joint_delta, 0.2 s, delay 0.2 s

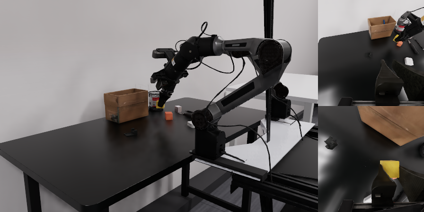R joints 47 129 -112 -5 53 16, 394 82 88, 31 21 -93, 56 -83 0, 31. L joints 4 39 -31 -21 41 30, 221 270 217, 73 -17 -66, -22 -97 0, 24. Camera -480 1046 392, 66 -72 -24, -73 -68 1

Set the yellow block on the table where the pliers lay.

R555524495513476462469 L500500500500500500501
